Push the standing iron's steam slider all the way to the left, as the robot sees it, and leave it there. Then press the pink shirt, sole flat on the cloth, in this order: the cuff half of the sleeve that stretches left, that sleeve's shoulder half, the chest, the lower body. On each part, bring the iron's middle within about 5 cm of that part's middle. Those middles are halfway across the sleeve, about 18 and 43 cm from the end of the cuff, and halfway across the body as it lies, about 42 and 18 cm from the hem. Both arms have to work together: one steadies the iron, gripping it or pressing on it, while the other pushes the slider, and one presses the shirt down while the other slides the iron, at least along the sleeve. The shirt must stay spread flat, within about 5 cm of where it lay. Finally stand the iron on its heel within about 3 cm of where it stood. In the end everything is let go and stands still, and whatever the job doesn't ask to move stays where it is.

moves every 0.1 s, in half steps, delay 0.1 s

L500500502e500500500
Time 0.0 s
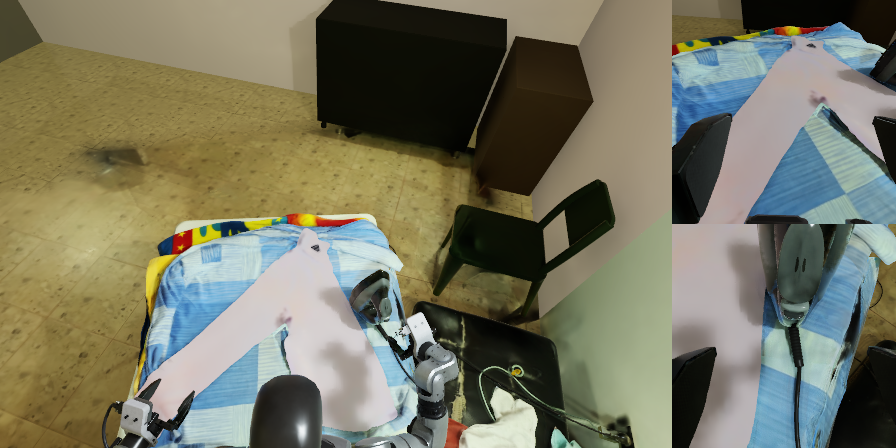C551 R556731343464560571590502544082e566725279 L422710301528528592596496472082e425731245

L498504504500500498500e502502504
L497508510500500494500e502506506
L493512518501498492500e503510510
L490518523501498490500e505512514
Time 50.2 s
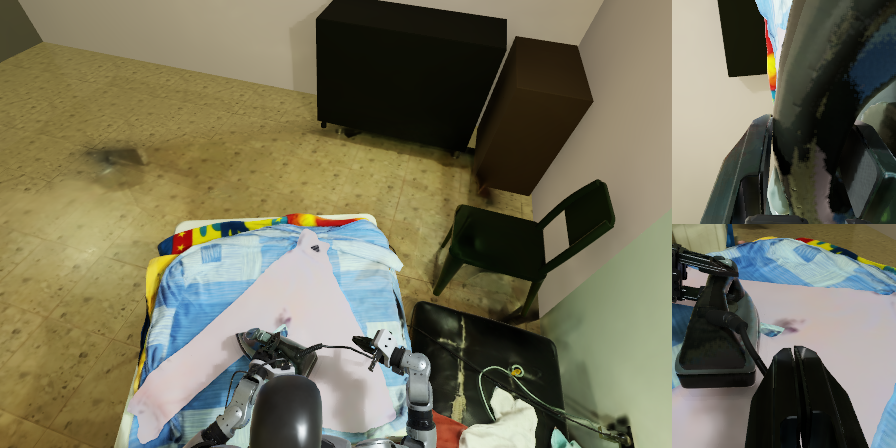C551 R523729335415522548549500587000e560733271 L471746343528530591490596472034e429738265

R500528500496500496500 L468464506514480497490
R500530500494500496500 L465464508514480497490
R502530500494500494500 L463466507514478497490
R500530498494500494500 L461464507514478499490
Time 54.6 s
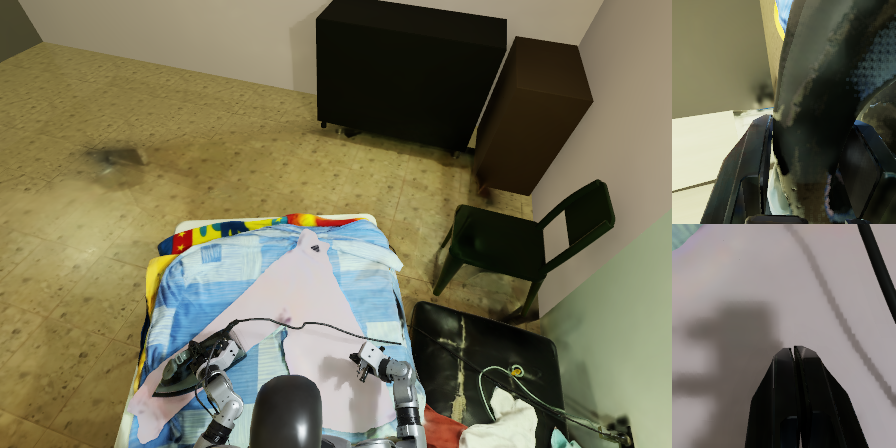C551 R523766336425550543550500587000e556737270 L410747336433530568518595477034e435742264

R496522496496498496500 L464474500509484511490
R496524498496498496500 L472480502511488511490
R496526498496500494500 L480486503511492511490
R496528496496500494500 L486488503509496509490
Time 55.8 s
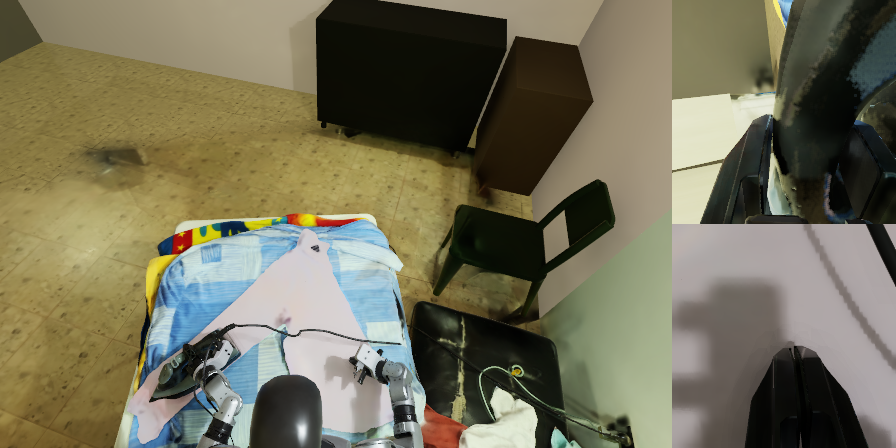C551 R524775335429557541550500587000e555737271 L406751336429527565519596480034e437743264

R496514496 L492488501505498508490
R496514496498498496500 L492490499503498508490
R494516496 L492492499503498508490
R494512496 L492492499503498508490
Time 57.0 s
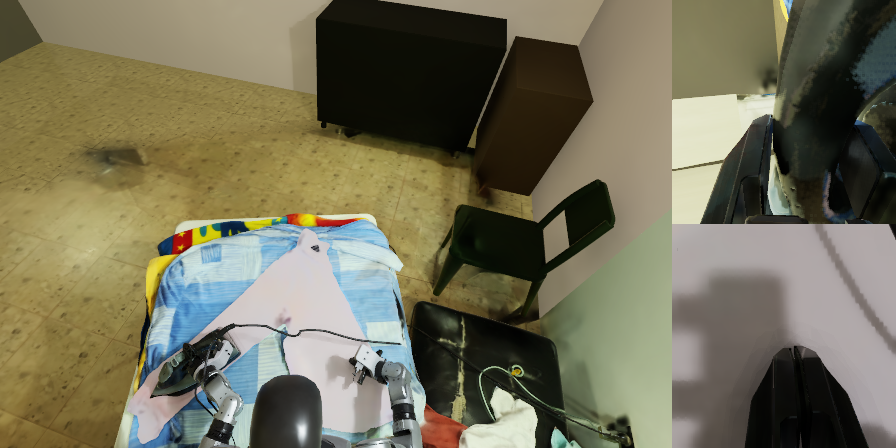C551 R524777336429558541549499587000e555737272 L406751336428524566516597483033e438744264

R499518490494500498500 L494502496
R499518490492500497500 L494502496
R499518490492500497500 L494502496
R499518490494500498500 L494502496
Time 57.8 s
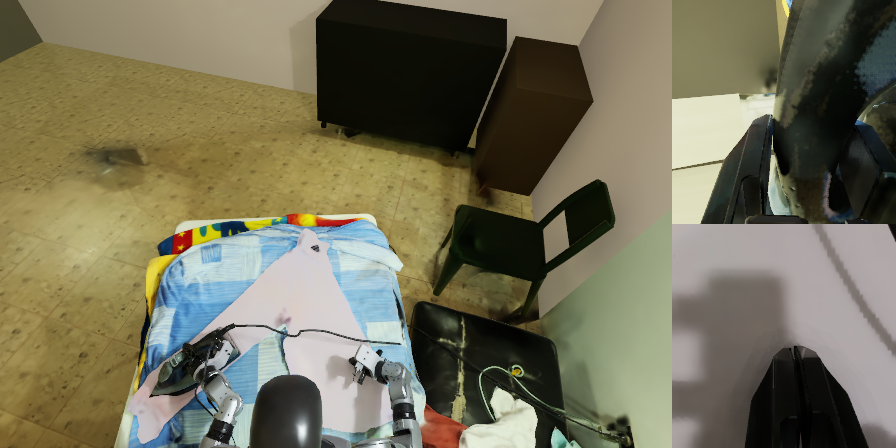C551 R524777336429558541549498587000e554737273 L406751336428523566515597483033e438744264

R499518488494500498500 L496494498502500496490
R499518488494500498500 L506494506502502496490
R499516488494500498500 L515496517502504496490
R499518488492500497500 L522496526502506496490
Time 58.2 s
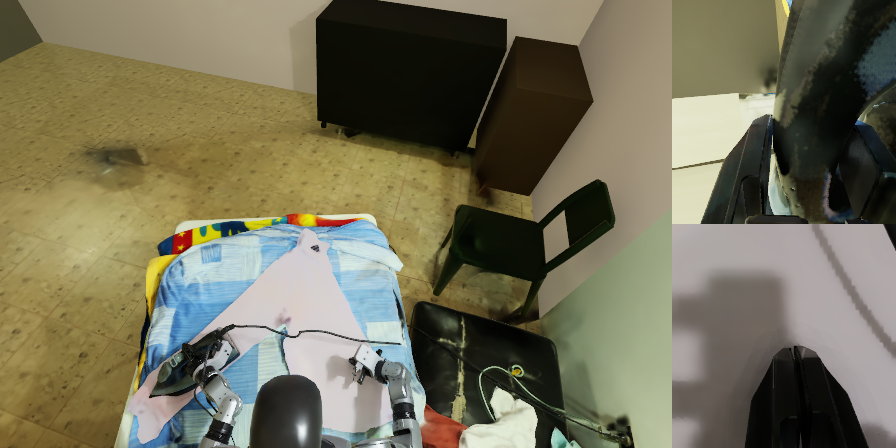C551 R524777336429558541549498587000e554737273 L405751336428523565516597483033e438744264

R499518488492502497500 L532496532502510498490
R499518488494500498500 L538496537502512498490
R499516488494500498500 L541496541502514498490
R499518488494500498500 L543496541502514496490
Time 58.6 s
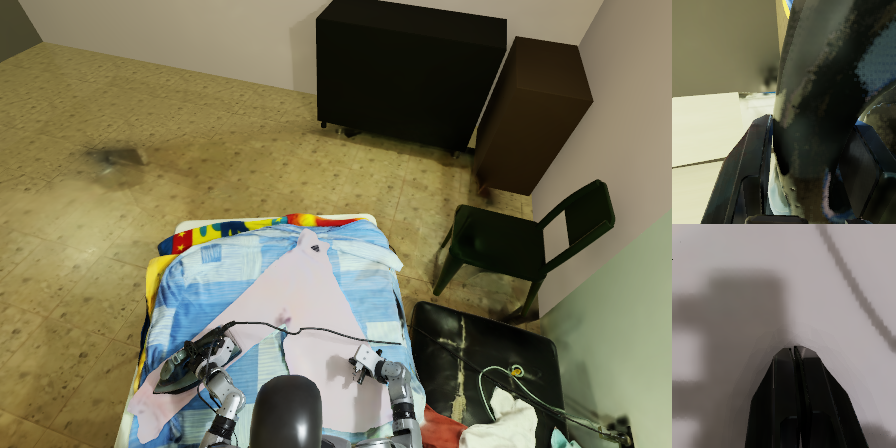C551 R524777336429558541549498587000e554737273 L408751339428523565516597484033e439744267

R499518488494500498500 L536496533502512496490
R499518488494500498500 L536496533502512498490
R499518488494500498500 L540496537502514498490
R499518488492500497500 L545496543502516498490
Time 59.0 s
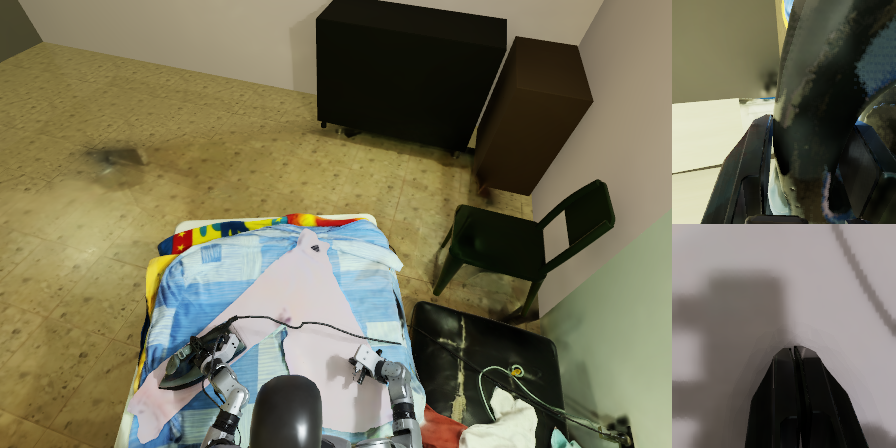C551 R524777336429558541549498587000e554737273 L410751342429523567516597484033e440744269

R499518488492500497500 L547496543500516498490
R499518488492500497500 L547496543500516498490
R499518488494500498500 L547496541500516498490
R499518488494500498500 L545496541502518498490
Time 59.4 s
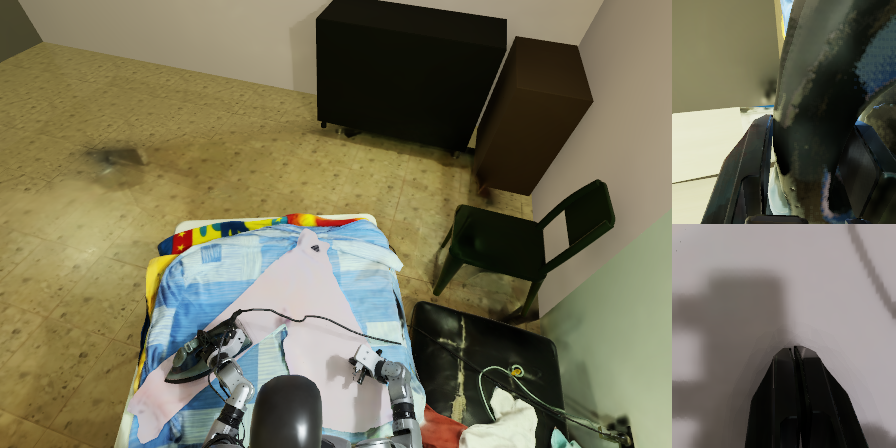C551 R524777336429558541549498587000e554737273 L414751347432523569515597483033e442744273

R499518488494500498500 L540496535502516498490
R499518488492500497500 L542496535502516496490
R499518488492500497500 L546496537502516496490
R499518488492500497500 L549496544500518496490
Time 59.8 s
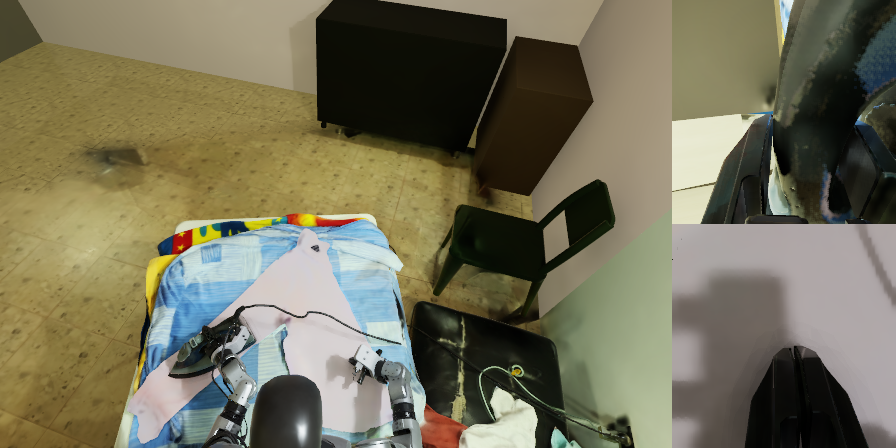C551 R524777336429558541549498587000e554737273 L417751350434523571514597483033e443744275

R499518488494500498500 L553496546500518496490
R499518488494500498500 L553496544500518496490
R499518488494500498500 L551496542502518498490
R499518488492500497500 L551496542502520498490
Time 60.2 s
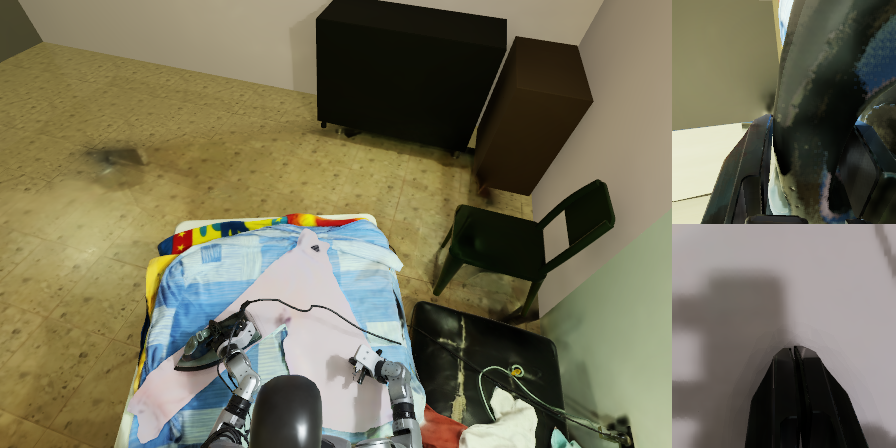C551 R524777336429558541549498587000e554737273 L421751355436523574514597482033e445744278

R499518488492500497500 L546496535502518496490
R499518488492500497500 L548496537500518496490
R499518488492500497500 L551496540500518496490
R499518488494500498500 L557496544500520496490
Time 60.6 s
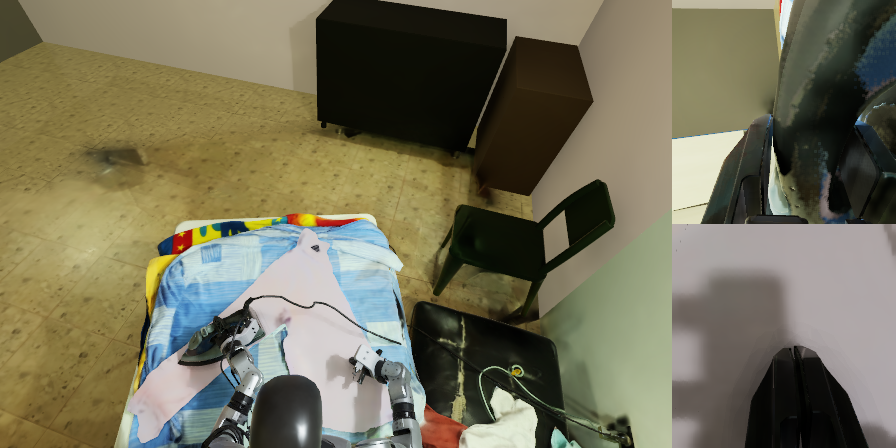C551 R524777336429558541549498587000e554737273 L423751358438523575513597481033e446743280

R499518486494500498500 L561496544502522496490
R499518486494500498500 L559496542502522496490
R499518486492500497500 L555496542502520496490
R499516488492500497500 L557496544500520496490
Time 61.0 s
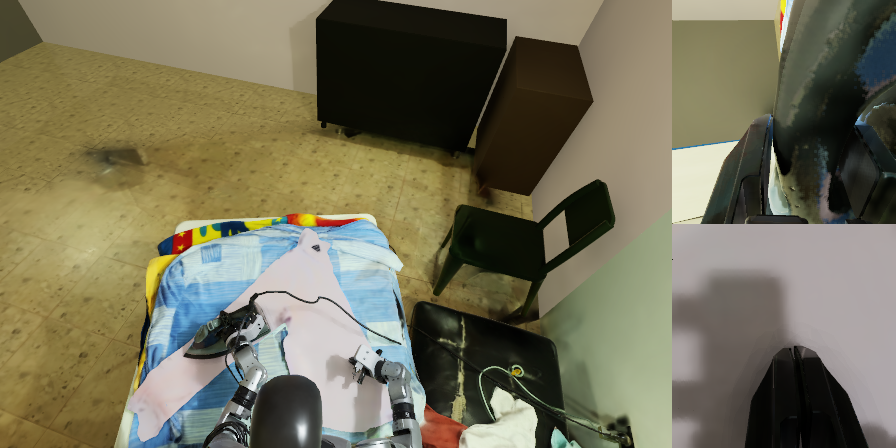C551 R524777336429558541549498587000e554737273 L428751362442522579512598481033e448742283

R499516488492500497500 L552496536500518496490
R499516488494500498500 L554496534500520496490
R499514488494500498500 L556496536500520496490
R499514488494500498500 L561496542500522496490
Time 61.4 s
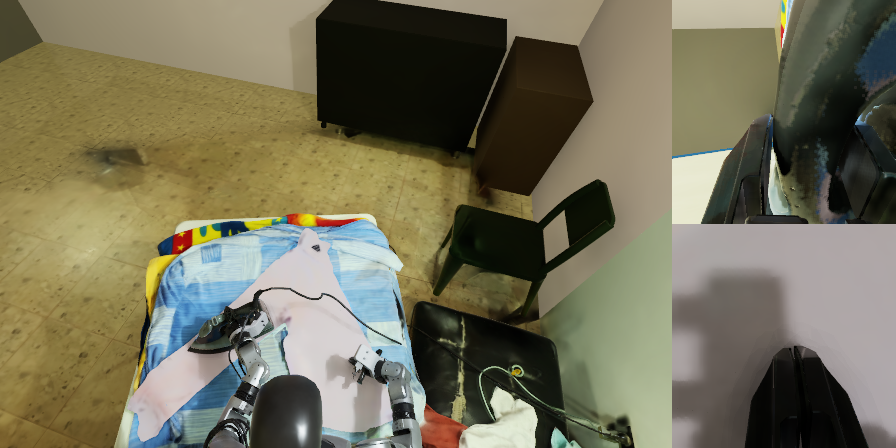C551 R524777336430558541549498587000e554737273 L430751366445522580511597481033e449741285

R499514488494500498500 L563496542500522496490
R499516488494500498500 L561496540500522496490
R499516488494500500500 L561496540500522496490
R499514488494500500500 L563496540500524494490
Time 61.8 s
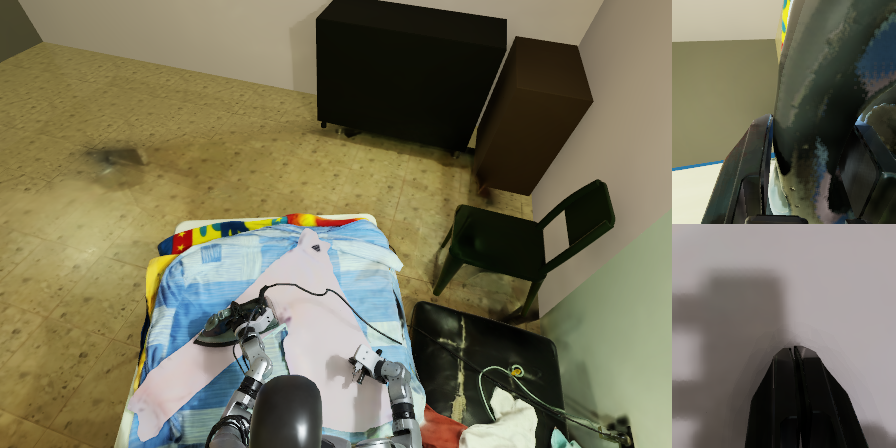C551 R524777336430558541549498587000e554737273 L435751370449522583510598480033e451740288

R499516488494500500500 L558496534500520494490
R499516488492500497500 L556496532500520494490
R499516488492500497500 L554494532500520496490
R499516486492500499500 L558496532500522496490
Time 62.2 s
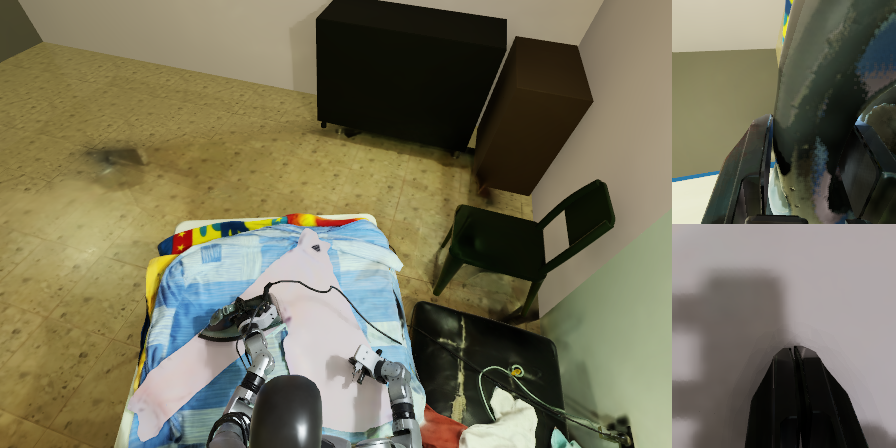C551 R524777336430558541549498587000e554737273 L438751374453522585509598480033e452739290

R499514488494500500500 L556496530500520496490
R499514488 L556494530500518494490
R499516488494500498500 L554494528500518494490
R499516488494500500500 L554494526500520494490
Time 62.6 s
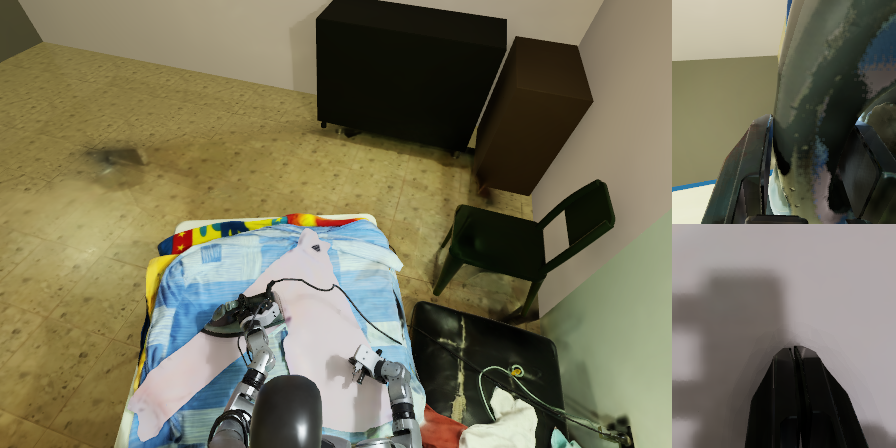C551 R524777336430558541549498587000e554737273 L440751376455522587508598479033e453737292

R499516488494500500500 L552494526500518494490
R499516488492500499500 L552494526500518494490
R499516488492500497500 L552494524500518494490
R499516488492500497500 L551494522500518496490
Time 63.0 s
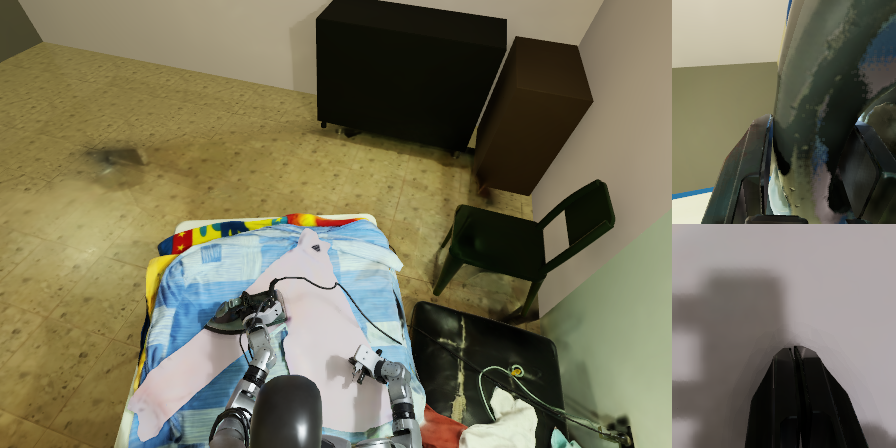C551 R524777336430558541549498587000e554737273 L441751378458522588507598479033e454736293

R499514488494500498500 L551494520500516494490
R499514488494500500500 L551494520500516494490
R499514488494500500500 L551492520500516494490
R499516488494500500500 L553492522500518494490
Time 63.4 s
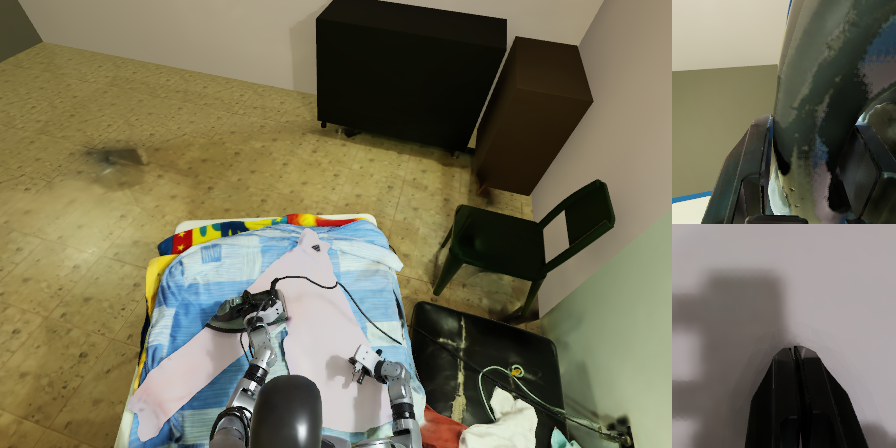C551 R524777336430558541549498587000e554737273 L442751379458522588507598479033e454736294

R499516488492500499500 L553494522500518494490
R499516488492500499500 L553494520500518494490
R499516488492500499500 L551496518500516496490
R499514488494500500500 L549498515500514496490
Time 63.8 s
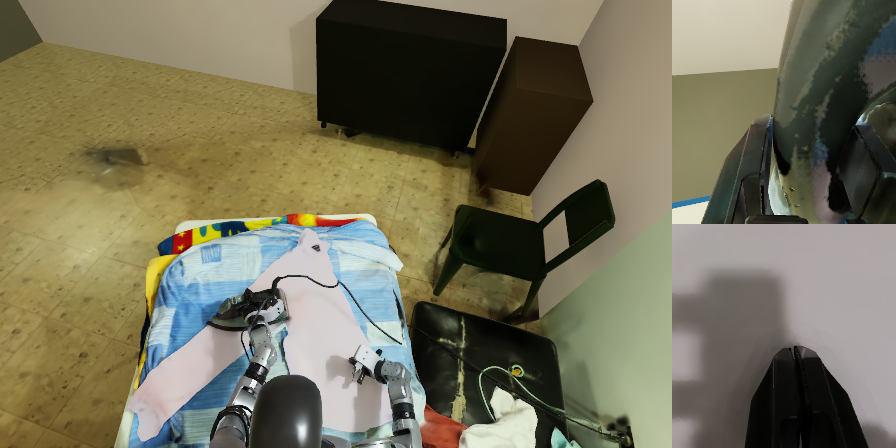C551 R524777336430558541549498587000e554737273 L443751380460522589506598479033e455735295

R499514488494500498500 L549500515500514498490
R499514488494500498500 L549504513498514498490
R499514488494500500500 L549504513498514496490
R499516488494500500500 L549504511498514496490
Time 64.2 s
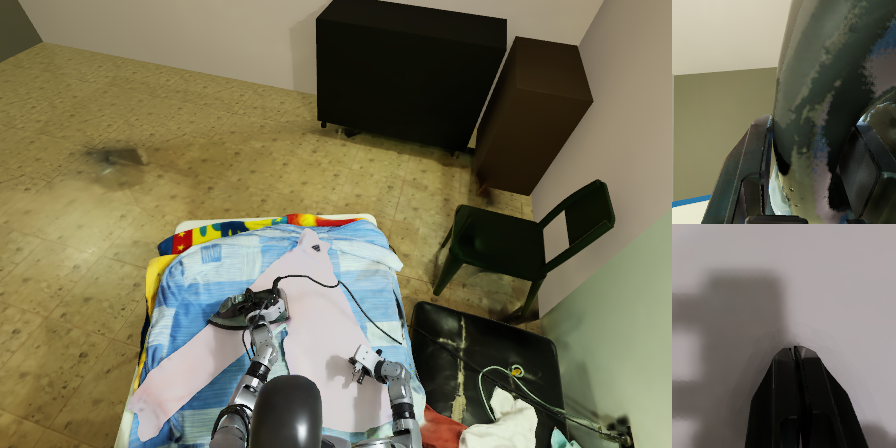C551 R524777336430558541549498587000e554737273 L443751381459520589504598480033e456735296

R499516488494500500500 L549504509496516494490
R499516486492500499500 L547504509496516494490
R499516488492500499500 L547502509496516494490
R499516488492500499500 L547502511496514494490
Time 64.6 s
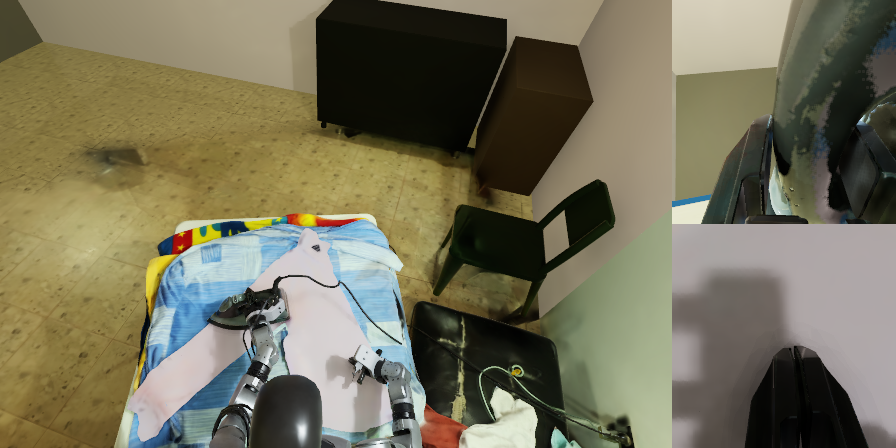C551 R524777336430558541549497587000e554737273 L444751381460519589503598481033e456734296

R499514488494500498500 L541504509496512494490
R499514488494500498500 L528504506498508496490
R499514488494500500500 L510502501
R499514488494500500500
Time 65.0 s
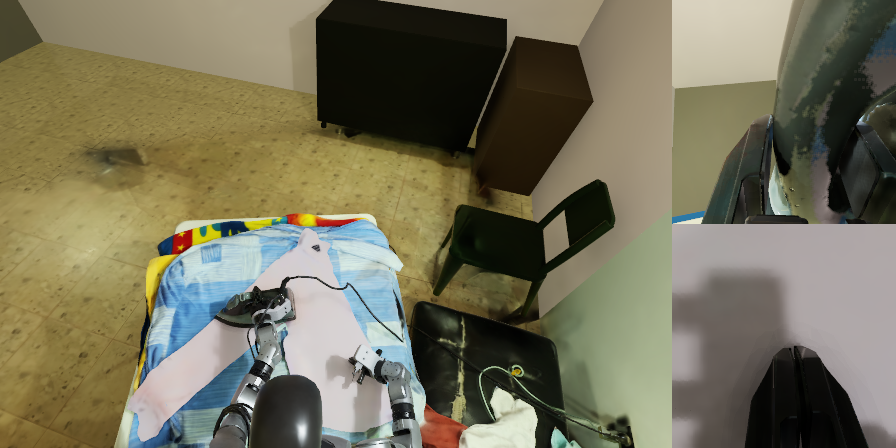C551 R524777336430558541549498587000e554737273 L449751382465521591504598480033e457734296

R499516488492500499500
R501516488492500499500
R499516488492500499500
R499514488494500498500
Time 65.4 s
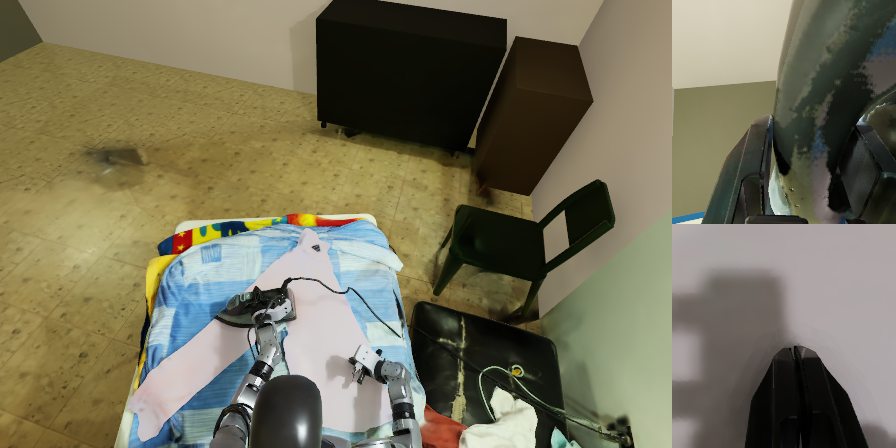C551 R524777336430558541549498587000e554737273 L449751382465521591504598479033e457734296

R499514488494500498500 L496496500500500496490
R499514488494500500500 L492490499500500494490
R499514488494500500500 L506490500502504494490
R499516488494500500500 L518492501502506496490
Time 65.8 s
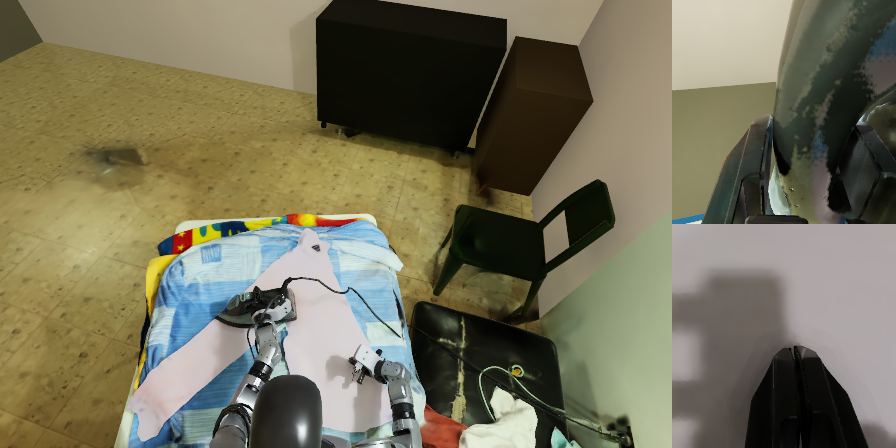C551 R524777336430558541549498587000e554737273 L450751382467522592506597478033e457734296

R501516488492500499500 L528492502502508498490
R499516486492500499500 L536492502502512498490
R499516488492500497500 L538492503504512498490
R499514488494500498500 L538492505504512500490
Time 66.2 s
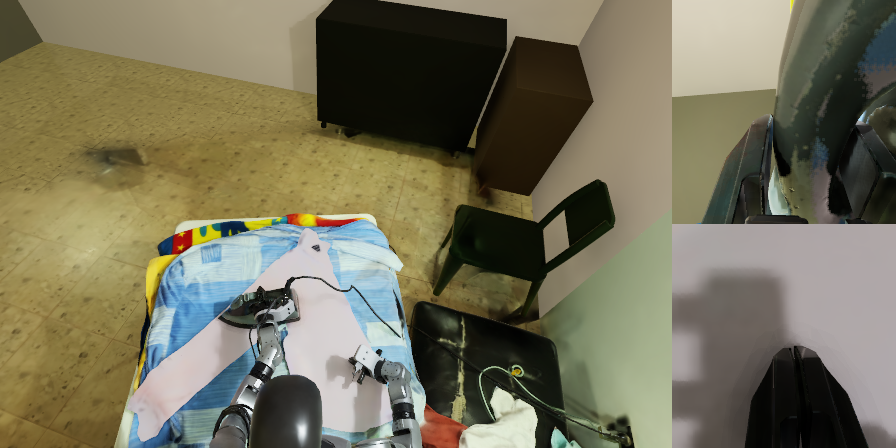C551 R524777336430558541549498587000e554737273 L454750382471523593506597478033e457735296

R499514488494500500500 L540494505504512500490
R499514488494500500500 L538494503502512500490
R499516488494500500500 L538494503502514500490
R501516488492500499500 L540494503502514500490
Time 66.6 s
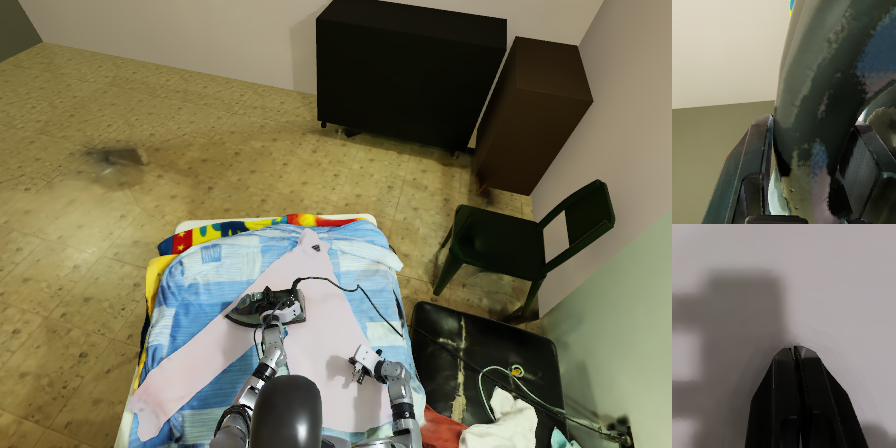C551 R524777336430558541549498587000e554737273 L460750382477523595505597478033e458735295

R499516486492500499500 L542494503502514500490
R499516488492500499500 L542494503502514500490
R499514488494500498500 L540494503502514500490
R499514488492500497500 L542494503502514498490
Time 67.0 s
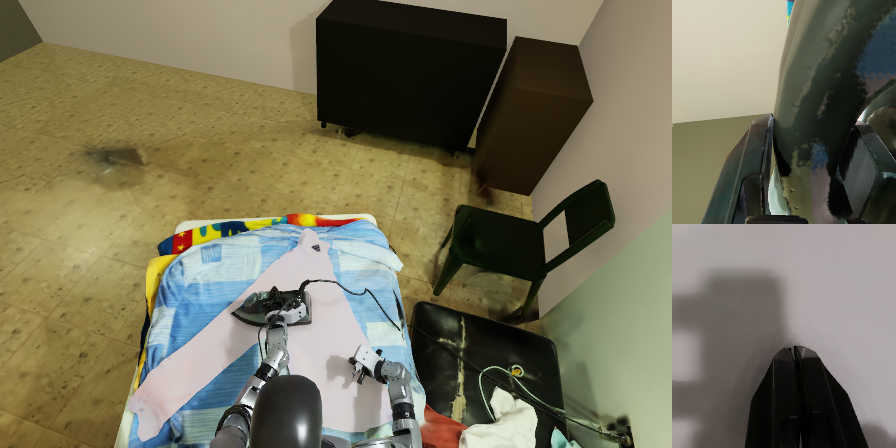C551 R524777336430558541549497587000e554737273 L466750383483523596503597477033e459735295

R499514488494500500500 L544494503502514498490
R499514488494500500500 L540494503502514500490
R501514488494500500500 L538494503502514500490
R501516486492500497500 L536492502502514500490
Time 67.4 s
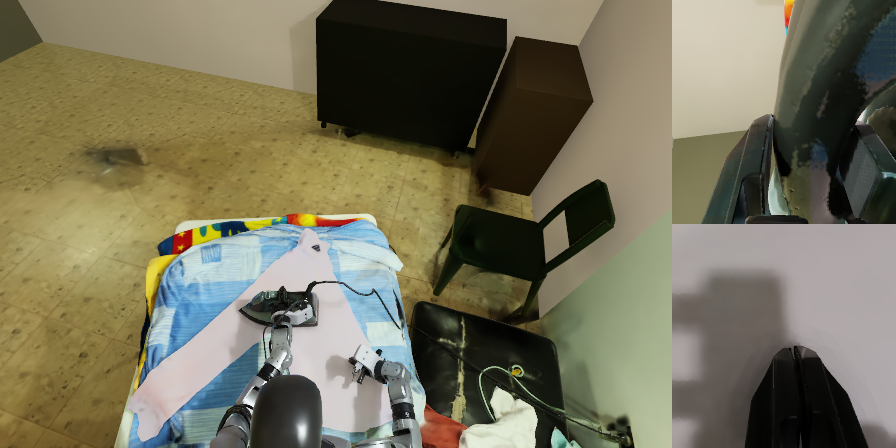C551 R524777336430558541549498587000e554737273 L472750383490523597502597477033e460735295

R501516488492500499500 L538494503502514500490
R499516488494500500500 L540494503504516500490
R499516488494500500500 L540494503504516498490
R499514488494500498500 L540494501502516498490
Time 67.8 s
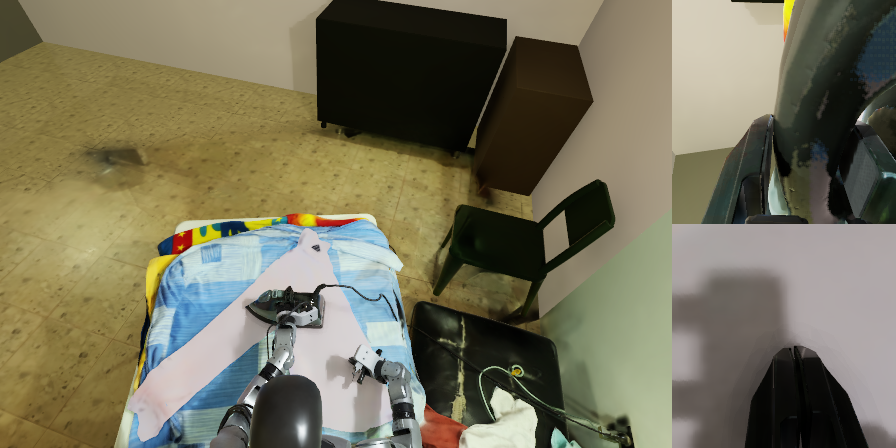C551 R524777336430558541549498587000e554737273 L478750383498523597499597477033e461735296

R499516486492500497500 L540494501502514498490
R499514488492500499500 L530494502502510500490
R499514488494500500500 L530494502502510500490
R501514488494500500500 L530494502502512498490
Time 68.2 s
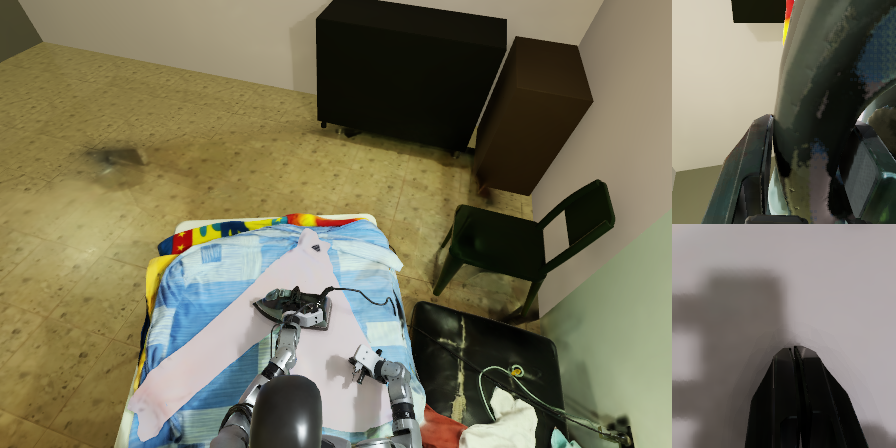C551 R524777336430558541549498587000e554737273 L483750383504523597498597477033e462734296

R499516488494500498500 L536494500502514498490
R501516488492500497500 L542494501502516498490
R501516488492500499500 L542494501502516498490
R499516488494500500500 L538494501502516498490
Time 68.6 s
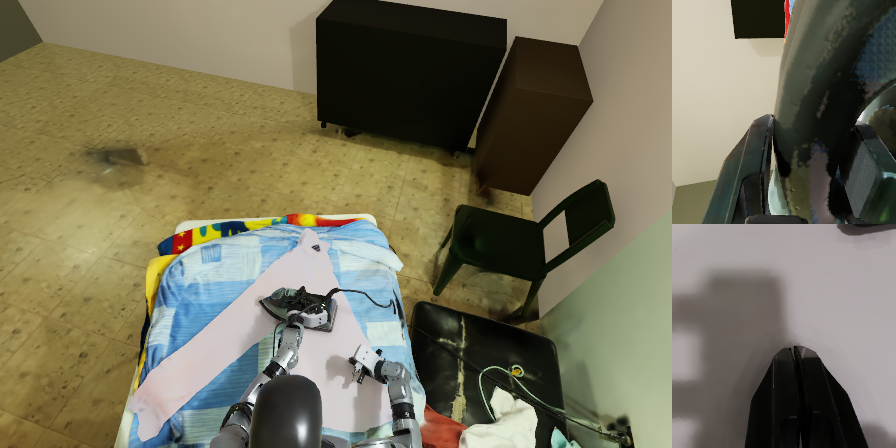C551 R524777336430558541549498587000e554737273 L489750383512523597496597477033e463733297

R499514488494500500500 L534496500502514498490
R499514488494500498500 L532496500502512498490
R499514488492500499500 L530496500502512498490
R499514488494500500500 L528496500502512498490
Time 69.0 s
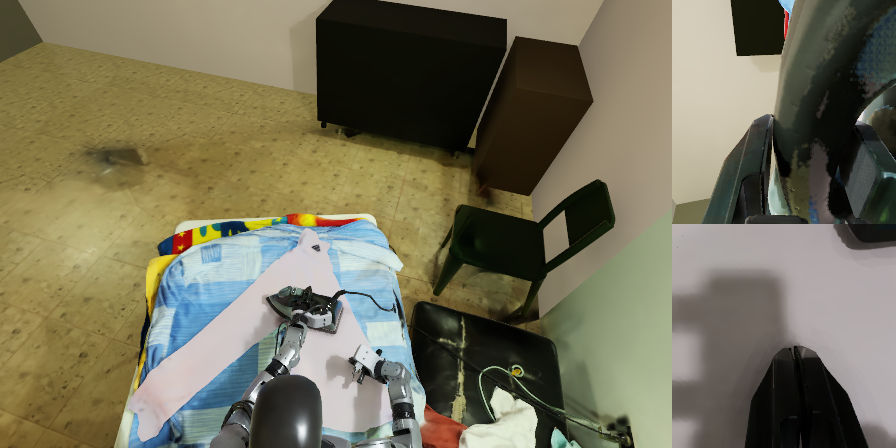C551 R524777336430558541549498587000e554737273 L494750383518523596495597478033e464732298

R499516488494500500500 L524494500502512498490
R499514488494500498500 L524494500502510498490
R501516486492500497500 L522494500502510498490
R499514488492500499500 L520494499502508498490
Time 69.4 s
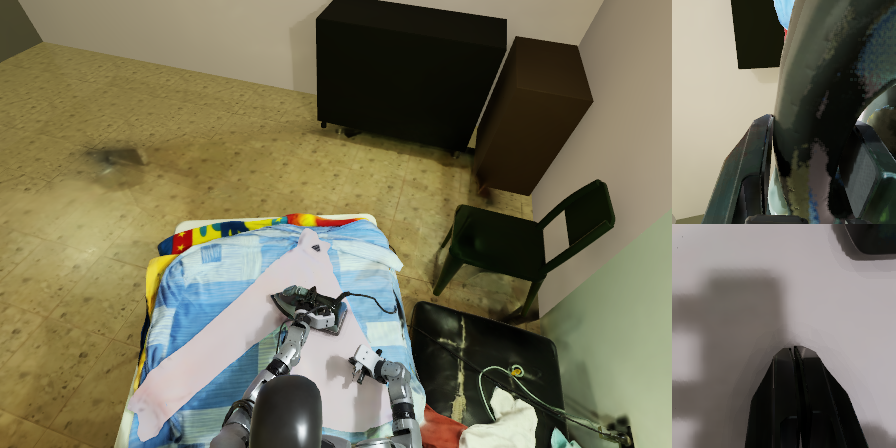C551 R524777336430558541549498587000e554737273 L497750383523523594493597478033e465731299

R499514488494500500500 L518496499502508498490
R499514488494500500500 L520494499502508498490
R499514488494500500500 L520496499500508496490
R499516488492500499500 L518494499500506496490
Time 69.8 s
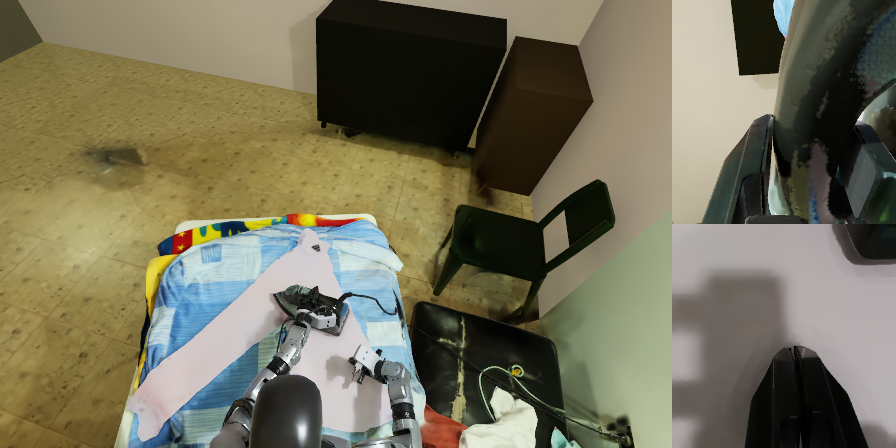C551 R524777336430558541549498587000e554737273 L499750383527523594492597478033e465731299

R501516488492500499500 L514494499502506498490
R501516488494500500500 L514494499502506498490
R499514488494500498500 L516494499502506498490
R499514488494500498500 L516494501502506498490
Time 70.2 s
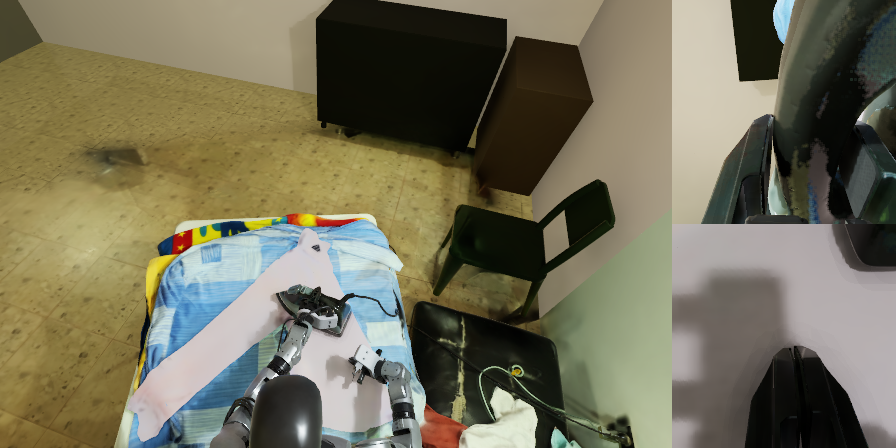C551 R524777336429558541549497587000e554737273 L500750383529523593492597478033e466730299

R499514488492500499500 L512494501502504496490
R499514488494500500500 L510498499502504498490
R499516488494500500500 L510500499
R501516488494500498500 L510502499502502500490
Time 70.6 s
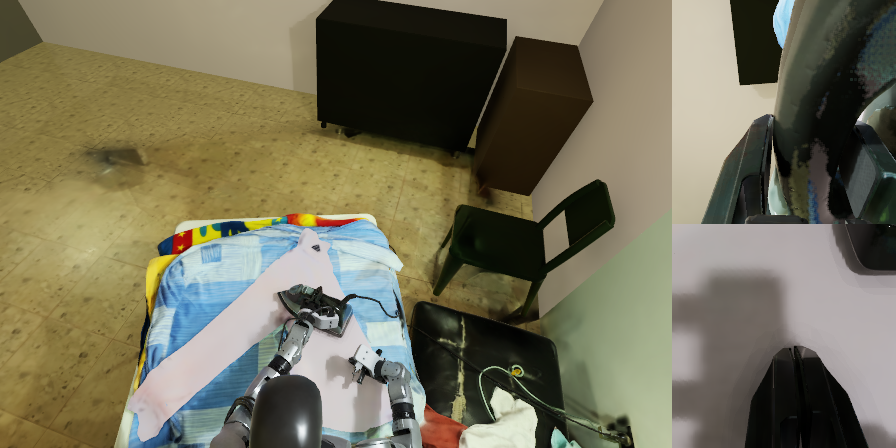C551 R524777336430558541549498587000e554737273 L502750383530523593492597479033e466729300

R501516486492500499500 L508506497504502502490
R499516486492500499500 L504504498
R499514488492500499500 L502504498
R501514488494500498500 L500504500
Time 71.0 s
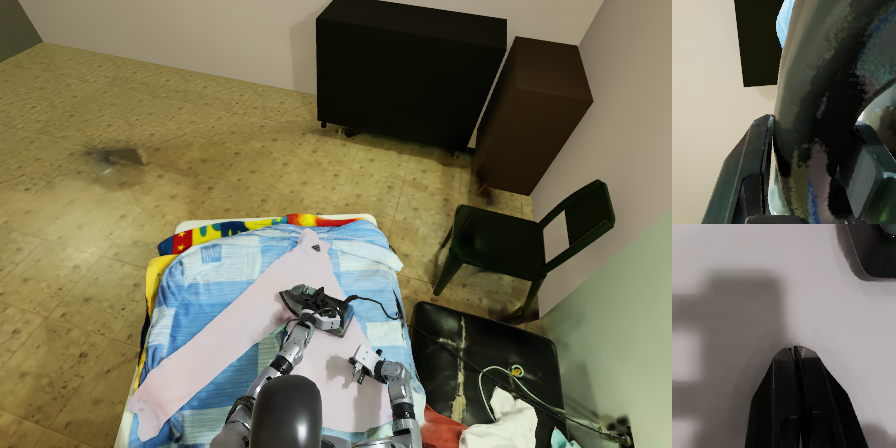C551 R524777336430558541549498587000e554737273 L503751382531521593491598480033e467729300

R499514488494500498500
R499514488494500500500
R499514488494500500500
R499516488494500500500
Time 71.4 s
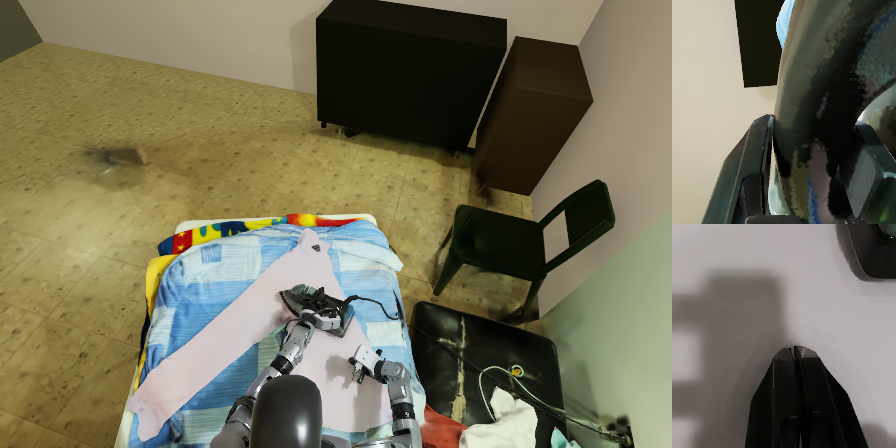C551 R524777336430558541549498587000e554737273 L503751382531521593491598481033e467729300

R501516486492500499500
R501516486492500499500
R507474486496502504540
R513430487499504510540
R524396498505508516540
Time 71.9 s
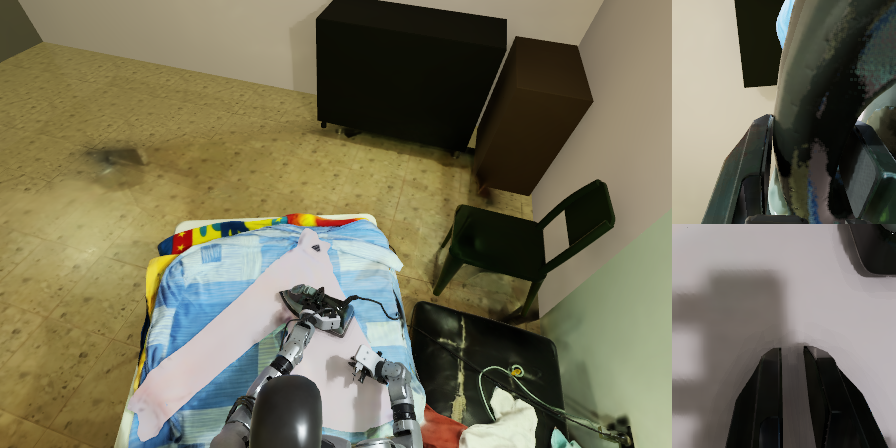C551 R526775334430560540551501586031e556736271 L503751382531521593491598481033e467729300

R523372516514510523527
R537378523516514523513
R546384525518516525500
R558392532515520519500
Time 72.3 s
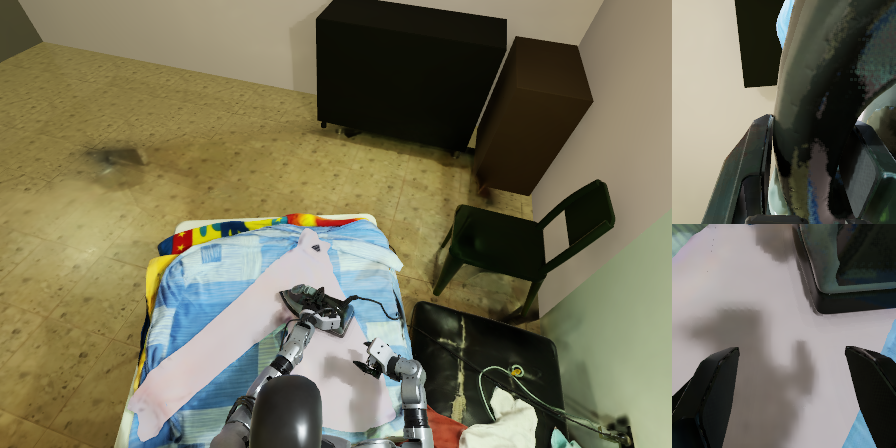C551 R532754338427547551557500582057e560733269 L503751382531521593491598481033e467729300

R566396535511524515500
R571402541507528509500
R577410541506530504500
R585420546502534502500
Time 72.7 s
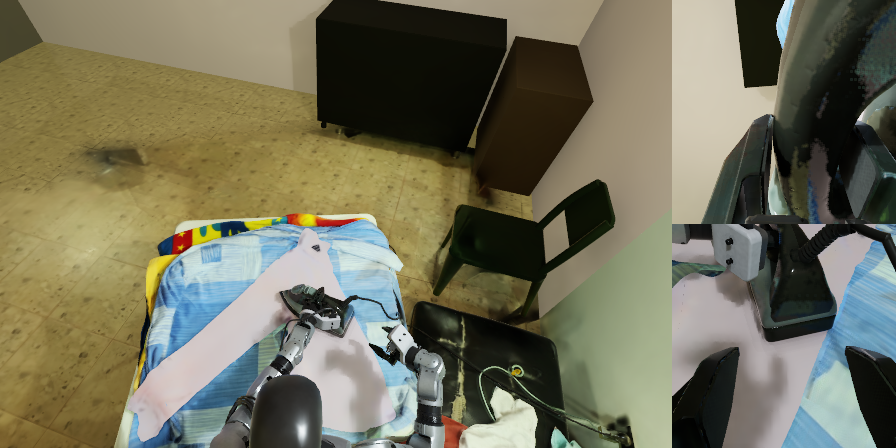C551 R544738344434541563569500572057e564729273 L503751382531521593491598481033e467729300

R593430549500538504500
R564458532500528504500
R531482512500514504500
R510494503
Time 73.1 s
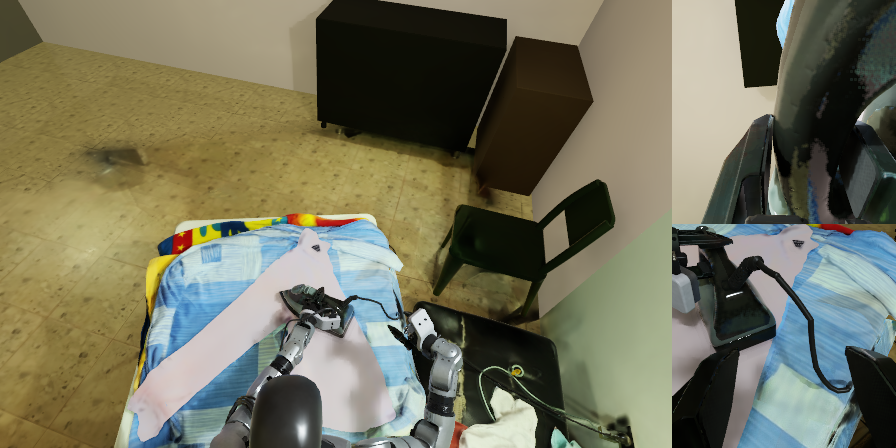C551 R555730350445541573580501560057e567724277 L503751382531521593491598481033e467729300

R504492502
R504492502
R502492502
R502492502
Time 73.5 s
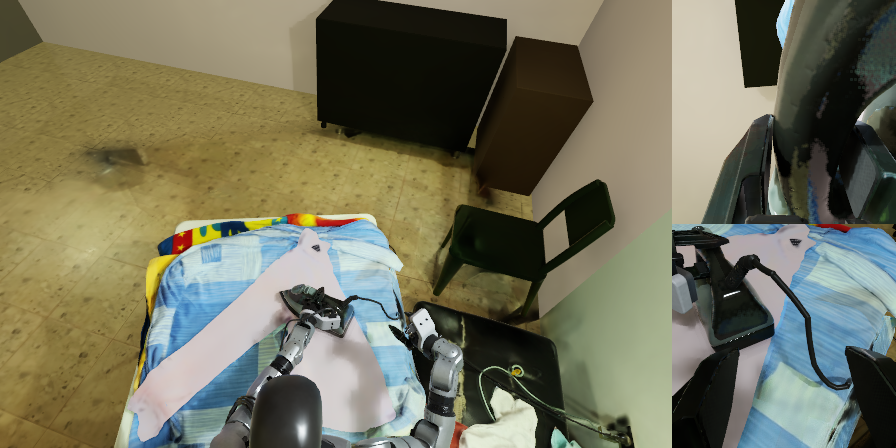C551 R555730351445540573580502560057e567724277 L503751382531521593491598481033e467729300

R502494502
hold
hold
hold
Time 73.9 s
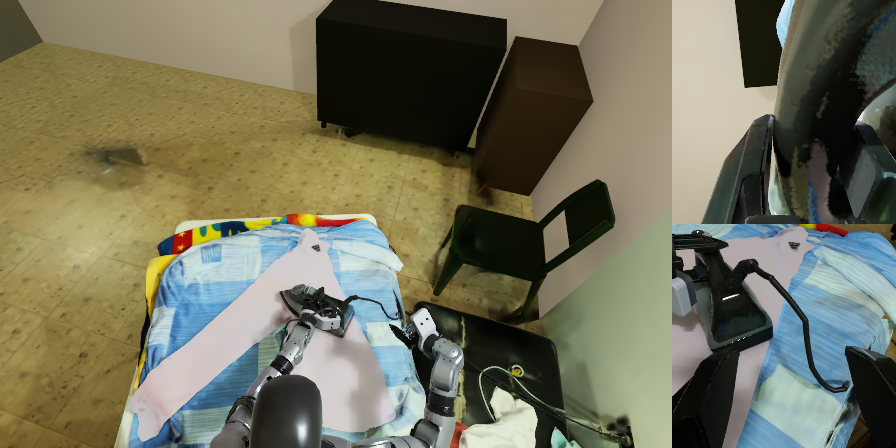C551 R555729351445540573580501560057e567724277 L503751382531521593491598481033e467729300

hold
L500484500
L500464502
L502448500
L498436500
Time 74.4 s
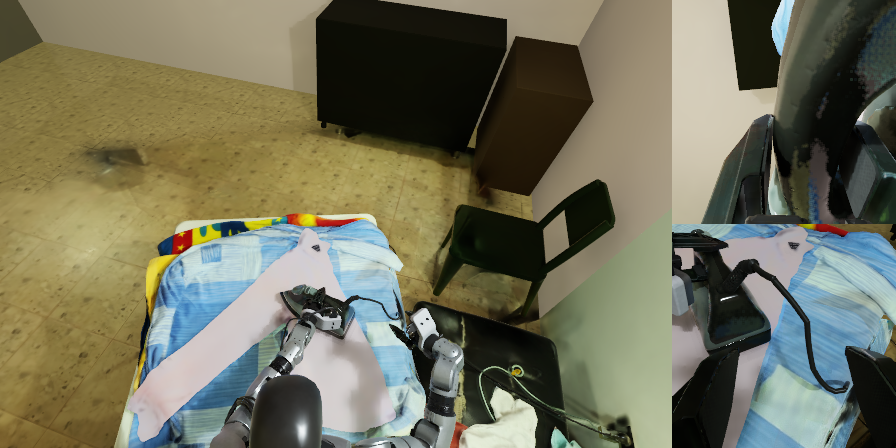C551 R555729351445540573580501560057e567724277 L504750381532527591489596475033e466730299

L498440494510500497490
L503440488514504495490
L507440486518506495490
L511440485518508495490
